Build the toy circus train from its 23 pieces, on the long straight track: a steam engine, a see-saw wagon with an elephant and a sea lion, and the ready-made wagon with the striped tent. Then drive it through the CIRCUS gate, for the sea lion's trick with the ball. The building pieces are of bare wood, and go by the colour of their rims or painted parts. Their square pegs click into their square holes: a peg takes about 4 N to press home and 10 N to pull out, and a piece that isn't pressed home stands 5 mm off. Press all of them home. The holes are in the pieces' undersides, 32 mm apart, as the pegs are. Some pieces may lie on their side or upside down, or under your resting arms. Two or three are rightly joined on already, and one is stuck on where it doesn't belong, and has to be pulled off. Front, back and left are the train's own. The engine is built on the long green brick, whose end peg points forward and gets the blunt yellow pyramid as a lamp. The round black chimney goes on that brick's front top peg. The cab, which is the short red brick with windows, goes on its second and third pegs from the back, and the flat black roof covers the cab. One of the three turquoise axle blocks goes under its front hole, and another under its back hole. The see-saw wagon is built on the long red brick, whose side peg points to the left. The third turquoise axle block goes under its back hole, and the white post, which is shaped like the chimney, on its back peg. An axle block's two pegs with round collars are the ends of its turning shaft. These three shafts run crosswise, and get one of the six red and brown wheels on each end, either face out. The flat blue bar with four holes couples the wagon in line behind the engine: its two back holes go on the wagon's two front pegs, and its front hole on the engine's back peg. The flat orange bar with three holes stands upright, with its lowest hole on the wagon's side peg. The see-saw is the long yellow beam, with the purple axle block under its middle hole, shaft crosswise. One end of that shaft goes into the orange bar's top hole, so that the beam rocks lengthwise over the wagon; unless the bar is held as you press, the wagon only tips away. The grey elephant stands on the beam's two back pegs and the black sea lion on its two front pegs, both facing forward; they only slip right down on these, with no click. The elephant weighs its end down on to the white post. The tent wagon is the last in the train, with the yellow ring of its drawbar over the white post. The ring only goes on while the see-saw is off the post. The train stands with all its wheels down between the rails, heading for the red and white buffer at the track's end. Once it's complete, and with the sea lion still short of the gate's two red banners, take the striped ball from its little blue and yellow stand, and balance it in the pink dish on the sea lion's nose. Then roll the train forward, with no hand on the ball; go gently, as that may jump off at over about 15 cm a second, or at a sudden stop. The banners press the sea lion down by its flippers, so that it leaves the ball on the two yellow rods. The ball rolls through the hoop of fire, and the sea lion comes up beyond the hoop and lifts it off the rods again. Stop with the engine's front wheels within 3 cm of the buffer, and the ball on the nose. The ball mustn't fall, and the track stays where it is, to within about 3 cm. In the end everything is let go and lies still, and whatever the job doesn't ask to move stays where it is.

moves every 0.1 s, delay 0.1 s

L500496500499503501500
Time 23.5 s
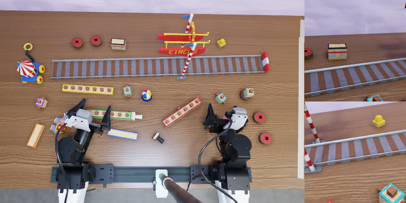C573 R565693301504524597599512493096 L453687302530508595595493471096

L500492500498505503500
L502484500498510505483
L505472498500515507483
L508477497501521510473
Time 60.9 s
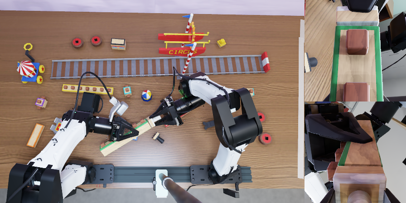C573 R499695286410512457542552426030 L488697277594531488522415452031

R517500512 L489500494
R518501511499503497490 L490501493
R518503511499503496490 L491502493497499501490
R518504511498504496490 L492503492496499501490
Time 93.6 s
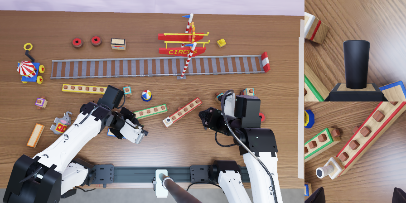C573 R547692291462582543585549481047 L488710284561578489451527417030

R475492506503499516500 L510475519490504496490
R472493505503499518500 L512472528487502497490
R466491505504499522500 L515472532485500498490
R462489506505499526500 L516476528482500500490
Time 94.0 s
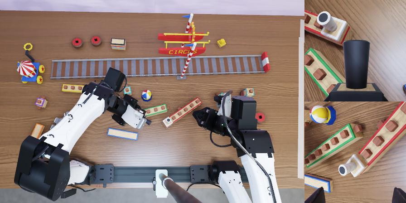C573 R541692292451576543577561480047 L492703293563576482450522416030

R458487507505499529500 L515481522481500501490
R457485509505499530500 L512484517482499502490
R455482511506499530500 L509486509484499501490
R456480512506500530500 L507487505487499501490
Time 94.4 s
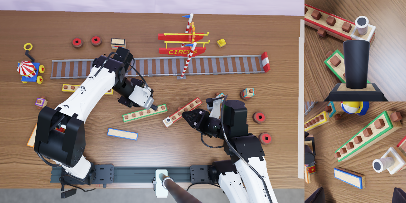C573 R529693291434561543560578480047 L497698304562574472450509414030

R468479512507500523500 L503490500490499500490
R472478515507501521500 L501492497493499500490
R474478516508501519500 L500494496494499499490
R474482514507500517500 L501494497496499499490
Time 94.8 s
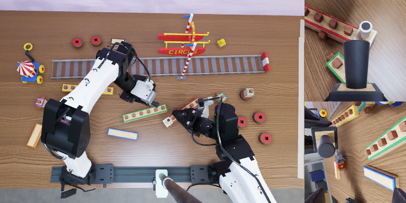C573 R520692293423546545542589481047 L498697305560572467450502413030

R478485513506500514500 L501494499497499499490
R483484515507501512500 L502495500498499498490
R486484514508502511500 L501496500
R487486512507501509500 L501498500
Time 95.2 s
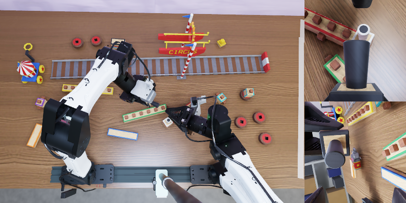C573 R514693295418537544531593480047 L498696305561571466450501413030

R490486510507501507500
R491487510507501506500
R491489509507501505500
R490492508506500504500
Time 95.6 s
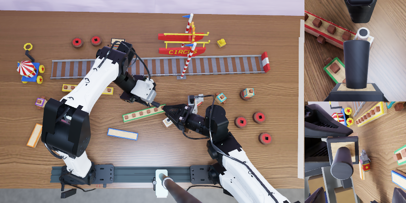C573 R511692297416531545525595481047 L499695305562570465451500413030

R492491507506500503500
R494490506506500502500
R496490504506501502500
R497492503505500501500
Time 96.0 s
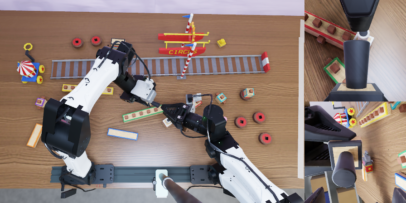C573 R510692298416530545524595482047 L499695305562570465451500413030

R497493503504500501500
R497493503504500501500
R498494502503500501500
R498495502
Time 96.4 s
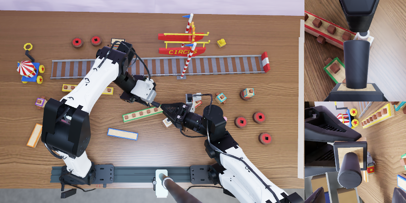C573 R509691298416528546523596484047 L499695305562570465451500413030

R499497501
R499498501
hold
hold
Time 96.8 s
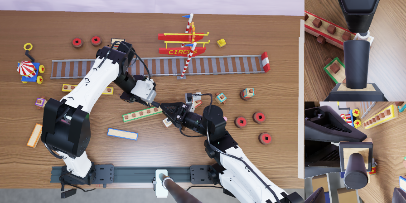C573 R509690299416527547523596486047 L499695305562570465451500413030

hold
R497500502
R495501504
R492501505
R492498506502501501500
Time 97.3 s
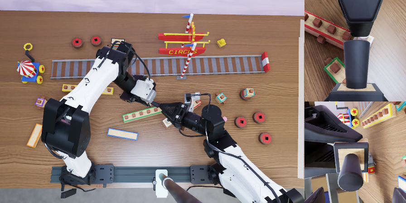C573 R508692299416528546524596484047 L499695305562570465451500413030

R490495508503501501500
R489494510504501501500
R488495512503501501500
R488494512503502501500
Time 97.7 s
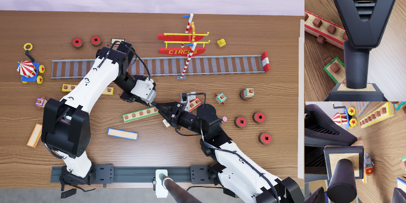C573 R505694300416529545524596484047 L499695305562570465451500413030

R489494512503502502500
R490493511504502502500
R491494510503502502500
R491494509503501501500
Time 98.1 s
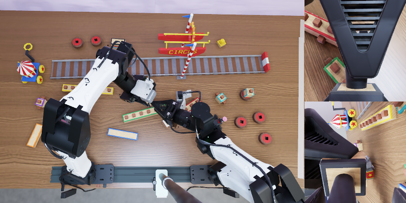C573 R502695302416529546524596484047 L499695305562570465451500413030

R494493508503501501500
R494494508503501501500
R494496507
R493496506
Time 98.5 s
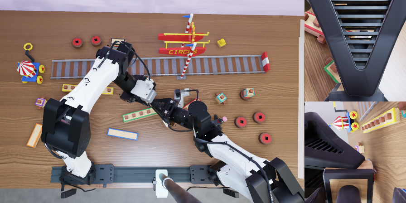C573 R500694304416528547524596485047 L499695305562570465451500413030

R496495505
R498494505
R499495504
R499496503
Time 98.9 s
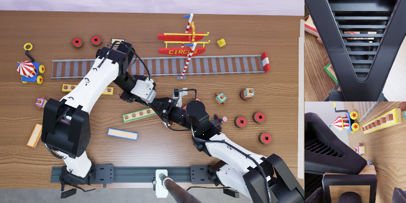C573 R498694304416528547524596486047 L499695305562570465451500413030

R499496503
R499497503
R499497503
R499498501
R500499501
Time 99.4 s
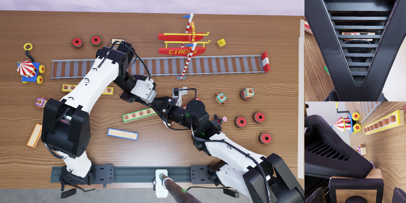C573 R498694305416527547524596487047 L499695305562570465451500413030

hold
hold
R500500500500500500460
R500500500500500500460
R500501500499500500471
